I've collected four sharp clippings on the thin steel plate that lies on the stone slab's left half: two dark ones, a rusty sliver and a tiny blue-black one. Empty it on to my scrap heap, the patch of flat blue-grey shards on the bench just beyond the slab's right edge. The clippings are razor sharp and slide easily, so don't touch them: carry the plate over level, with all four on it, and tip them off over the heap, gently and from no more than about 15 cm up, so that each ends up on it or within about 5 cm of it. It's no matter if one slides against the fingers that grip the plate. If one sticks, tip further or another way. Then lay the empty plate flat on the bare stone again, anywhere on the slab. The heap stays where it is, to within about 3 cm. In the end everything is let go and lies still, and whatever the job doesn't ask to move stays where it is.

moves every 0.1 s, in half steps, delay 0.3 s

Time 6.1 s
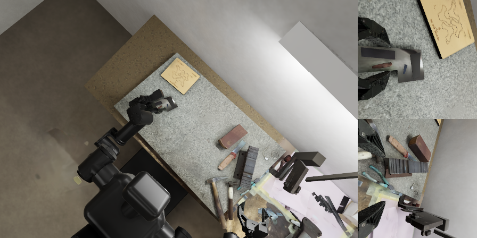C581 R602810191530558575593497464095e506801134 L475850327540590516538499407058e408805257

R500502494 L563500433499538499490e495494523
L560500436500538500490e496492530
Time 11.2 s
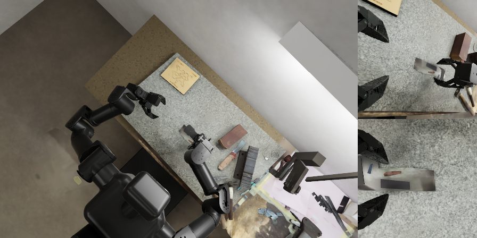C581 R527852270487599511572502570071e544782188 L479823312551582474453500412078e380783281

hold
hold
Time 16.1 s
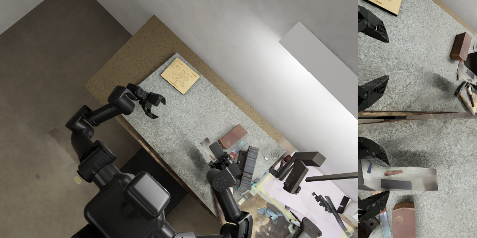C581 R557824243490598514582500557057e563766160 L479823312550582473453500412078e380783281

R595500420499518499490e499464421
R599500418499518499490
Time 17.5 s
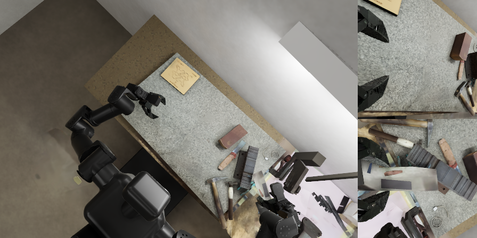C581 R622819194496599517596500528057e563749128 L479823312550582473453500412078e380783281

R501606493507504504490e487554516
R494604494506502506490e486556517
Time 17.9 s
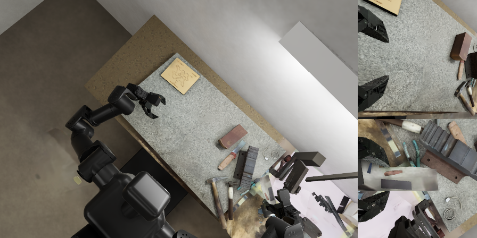C581 R631832189497598521597498524057e562754130 L479823312550582473453500412078e380783281

R497522497
R499510499
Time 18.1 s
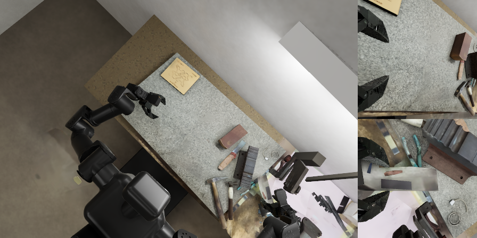C581 R630841189495597523597499524057e561759132 L479823312550582473453500412078e380783281

R500504497
hold
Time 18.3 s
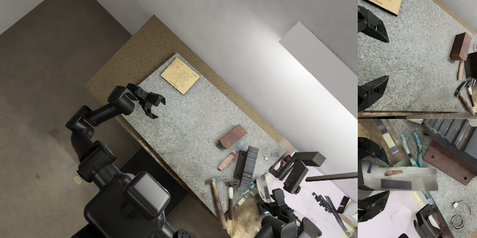C581 R630844189495597523597499523057e561761132 L479823312550582473453500412078e380783281

hold
hold
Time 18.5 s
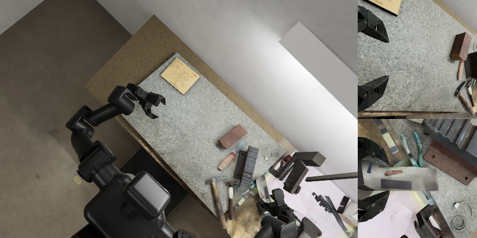C581 R630845189495597523597499523057e561761133 L479823312550582473453500412078e380783281

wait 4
R500500500516500504490
R500498500531500508490
R503500491530502507490
R503502491523502505490
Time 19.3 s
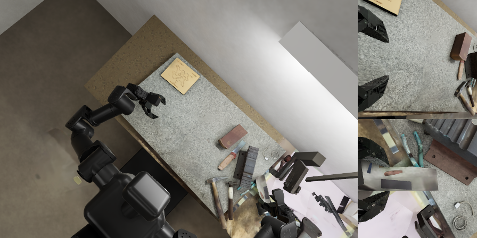C581 R630845189494596526597499523057e560761132 L479823312550582473453500412078e380783281

R497510509504502501490
R493520518487502499490
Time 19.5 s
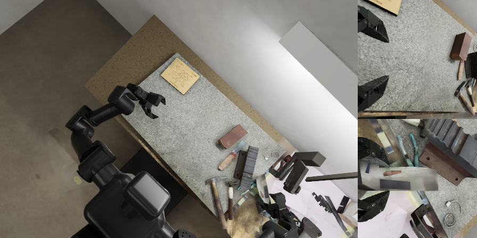C581 R629845190492592537597499524057e560762131 L479823312550582473453500412078e380783281

R489512534489498497490
R492502537
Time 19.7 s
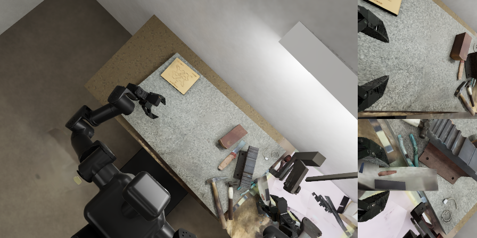C581 R630845189491590542597499522057e559762131 L479823312550582473453500412078e380783281

R496496524503498500490
R496492518507498501490
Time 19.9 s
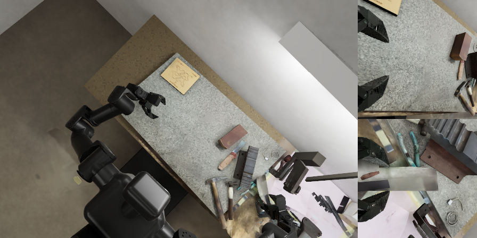C581 R629847191492592538598500522057e559763132 L479823312550582473453500412078e380783281

R497486509516500504490
R501482499520500505490
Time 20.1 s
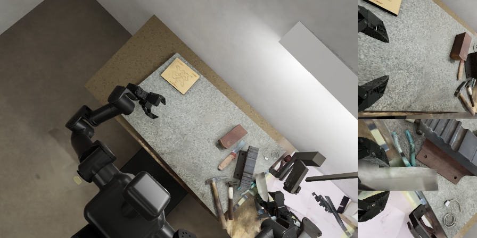C581 R629847194492592537597499522057e559763133 L479823312550582473453500412078e380783281

R503484486520500505490
R503482486523502505490
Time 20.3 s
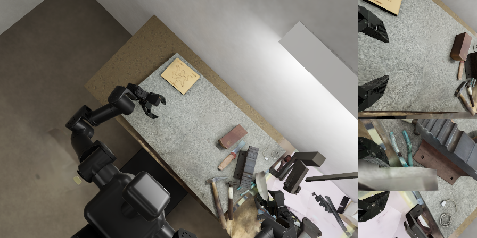C581 R628846196491591541597499523057e559764133 L479823312550582473453500412078e380783281

R501490490513502504490
R501500490
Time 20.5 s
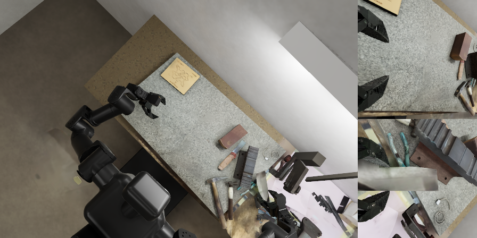C581 R628844196489587548597499523057e559764132 L479823312550582473453500412078e380783281

hold
hold
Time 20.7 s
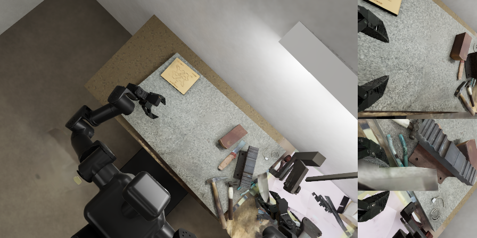C581 R628843195488583554597499523057e558764131 L479823312550582473453500412078e380783281

hold
hold
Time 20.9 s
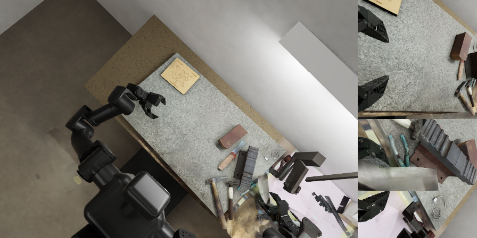C581 R629843194488583555597500522057e558764131 L479823312550582473453500412078e380783281

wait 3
R499490499497500500490
R500482497493500499490
R503456489487498496490
R505436480480500495490
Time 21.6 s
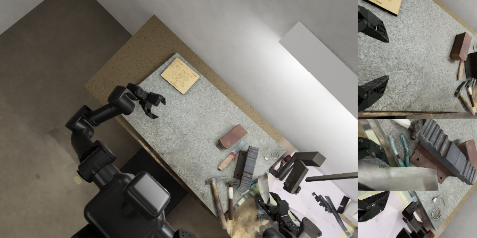C581 R628842195488583554597500522057e558764131 L479823312550582473453500412078e380783281

R508420477476500493490
R508412477474498492490
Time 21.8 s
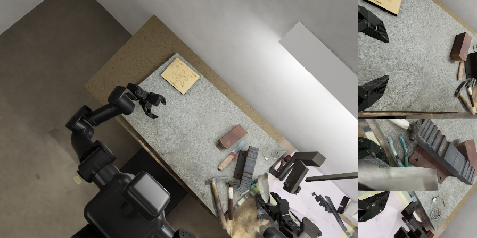C581 R628840195488585552597500522057e559762130 L479823312550582473453500412078e380783281

R494418492476496490490
R482430504477494492490
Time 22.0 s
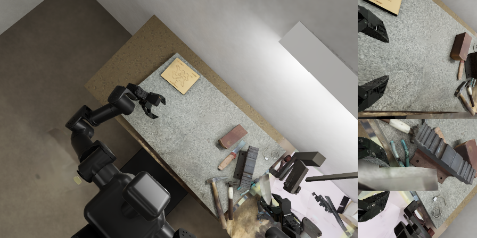C581 R629834192489589545598501522057e559758127 L479823312550582473453500412078e380783281

R448458530479490493490
R429478550483488492490
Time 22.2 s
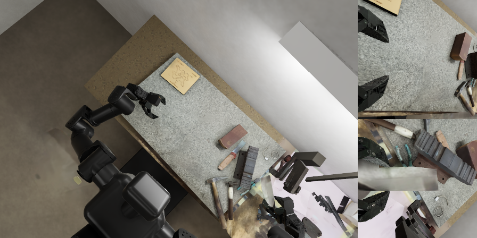C581 R629826190491593537598501522057e560753125 L479823312550582473453500412078e380783281

R409492565486484495490
R406496565487486496490e503526523
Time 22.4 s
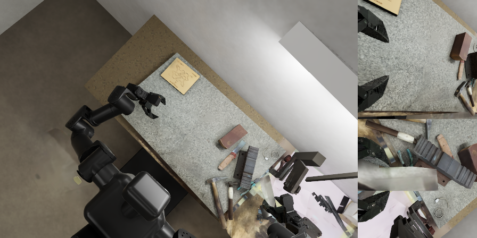C581 R625820191492596529597501524057e561750125 L479823312550582473453500412078e380783281

R403498576493484496490e505534530
R401500582499482499490
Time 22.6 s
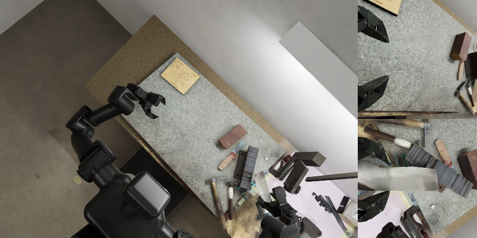C581 R618818197494597522596500528057e561750125 L479823312550582473453500412078e380783281

R403500579500484500490
R406498579500486500490
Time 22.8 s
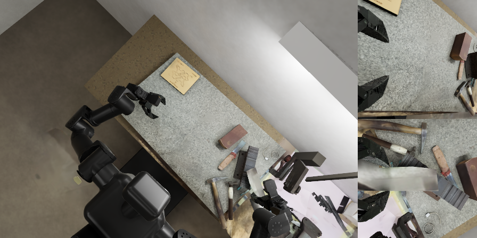C581 R609818203494598517595500532057e562752127 L479823312550582473453500412078e380783281

R405498580500484500490
R405496580501484499490
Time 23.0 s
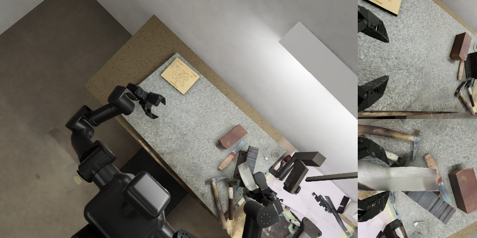C581 R599818210494598516593500537057e562755131 L479823312550582473453500412078e380783281

R405496580503484500490
R403498582503484500490
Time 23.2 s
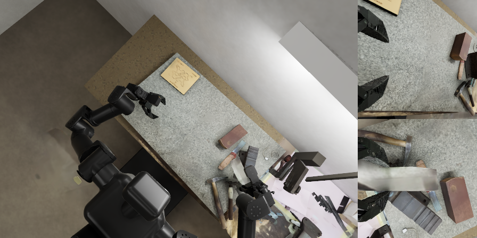C581 R589818217493599515591500541057e563758135 L479823312550582473453500412078e380783281

R409510579501484499490e511506578
R409518579500484500490e508506581
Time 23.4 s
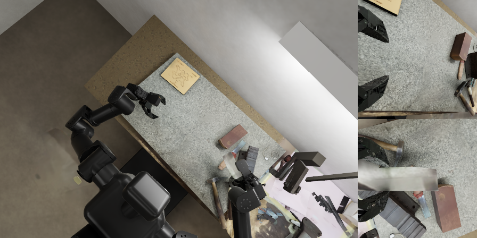C581 R580818225492599515589500546057e564760141 L479823312550582473453500412078e380783281

R418534573500486500490
R420548573503486500490
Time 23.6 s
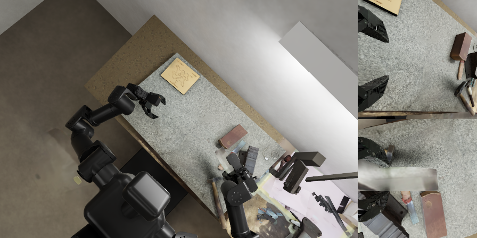C581 R571819232491599515587500550057e565762149 L479823312550582473453500412078e380783281

R420562568501488501490
R419566566499488501490
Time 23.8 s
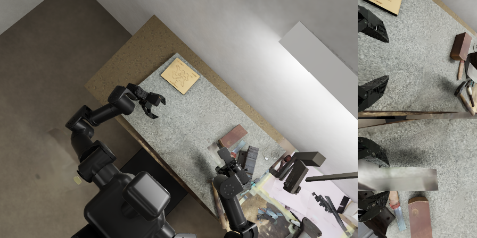C581 R562822240491599514584500554057e565763156 L479823312550582473453500412078e380783281

R417568565497488503490
R416566566499488501490
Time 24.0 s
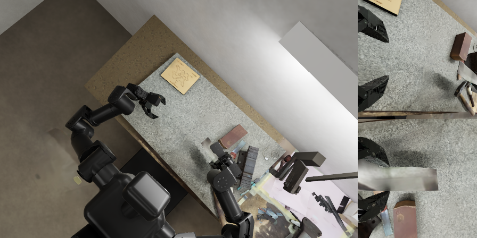C581 R555827247490598515581499558057e563767164 L479823312550582473453500412078e380783281

R417564565499488501490
R416564563500486503490
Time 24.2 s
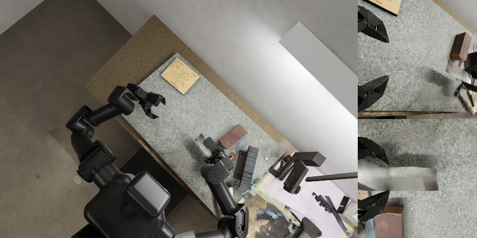C581 R547833253489599513579500561057e560771171 L479823312550582473453500412078e380783281

R433560552500490503490
R445558539499492501490
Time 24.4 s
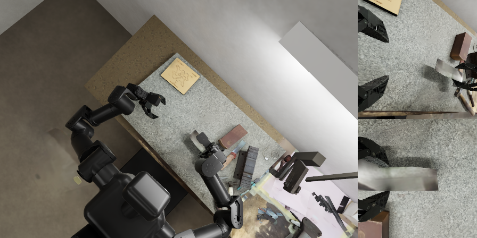C581 R540840260489599513577501564057e555775178 L479823312550582473453500412078e380783281

R469546520
R482536507
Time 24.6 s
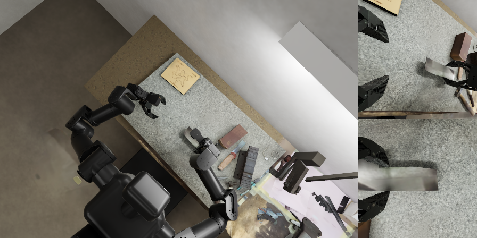C581 R533846266488598512573501568057e551778184 L479823312550582473453500412078e380783281

R494522500
R496512499
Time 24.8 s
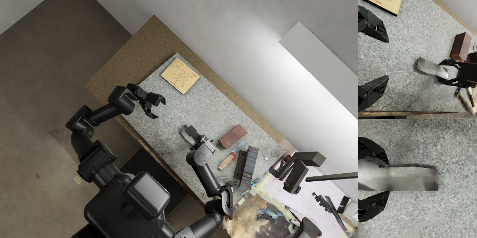C581 R529851270487598512572501570057e547781187 L479823312550582473453500412078e380783281

R497504500500500500514
R497504500500500500509
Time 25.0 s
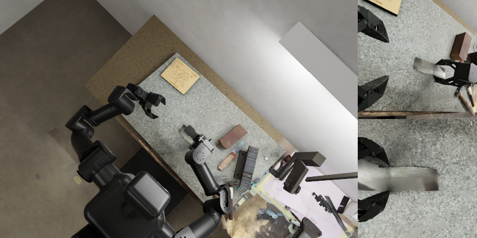C581 R528854270487599511571501570057e545782188 L479823312550582473453500412078e380783281

R497504500499500501507e491510497
R499504499e491510497
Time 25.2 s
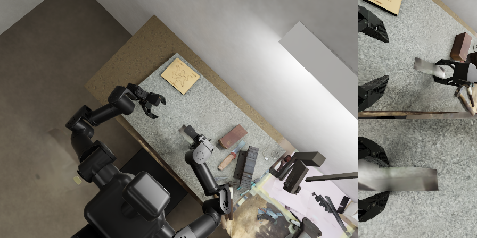C581 R527854270487599512572501570058e545782188 L479823312550582473453500412078e380783281

R496506496
R497502497
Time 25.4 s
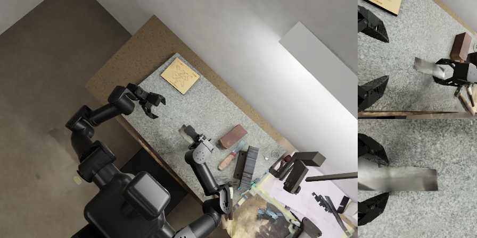C581 R527854271487598512571501570064e545782188 L479823312550582473453500412078e380783281

hold
hold
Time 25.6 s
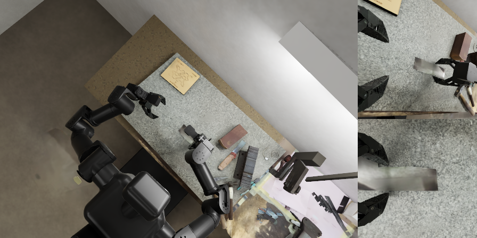C581 R527855271487598511571502570065e544783188 L479823312550582473453500412078e380783281

hold
hold
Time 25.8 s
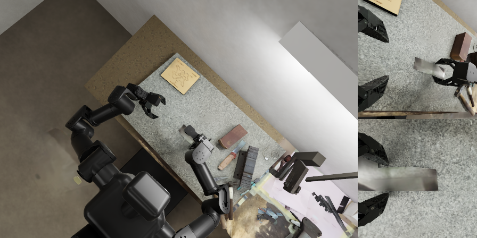C581 R527855270487598511572502570065e544783188 L479823312550582473453500412078e380783281

hold
hold
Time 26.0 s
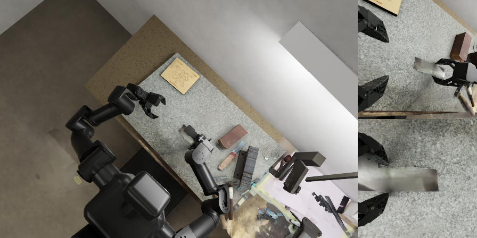C581 R527855270487599511572502570065e544783187 L479823312550582473453500412078e380783281

R501488499500500500505
R503476497500500500505
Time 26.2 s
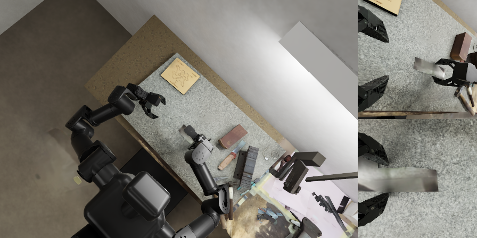C581 R527855270487598511571502570065e544783187 L479823312550582473453500412078e380783281

R517448488501500499511
R531428477501502499509
R545420468503502497507
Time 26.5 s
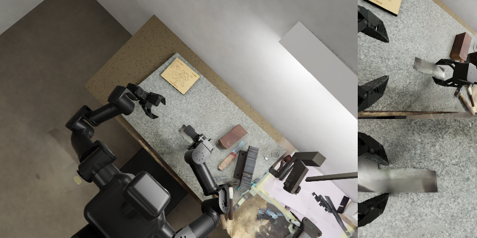C581 R526853270486598511571503570067e544783187 L479823312550582473453500412078e380783281

R550422463
R541444470
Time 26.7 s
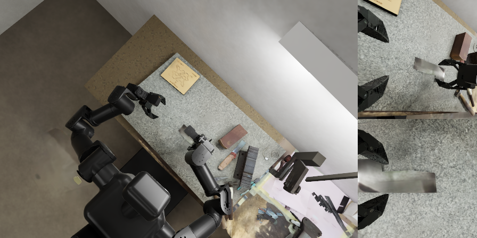C581 R527848268485598511572503570072e547781187 L479823312550582473453500412078e380783281

R531462483
R515482490
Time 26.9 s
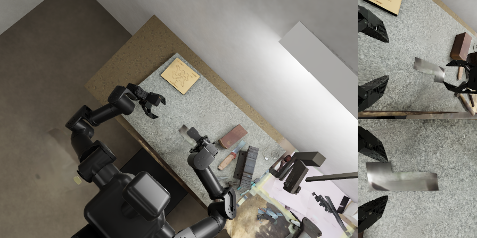C581 R531840265485598511572503570076e552777184 L479823312550582473453500412078e380783281

R510494496
R504498499
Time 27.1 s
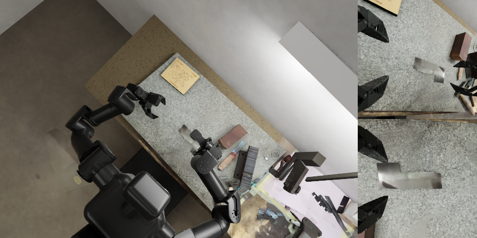C581 R534835262486598512572502570077e555774181 L479823312550582473453500412078e380783281

hold
hold
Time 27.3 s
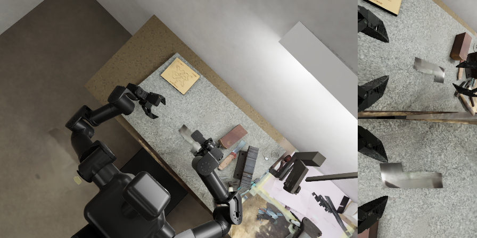C581 R535834261486598512572502570077e556773181 L479823312550582473453500412078e380783281

hold
hold
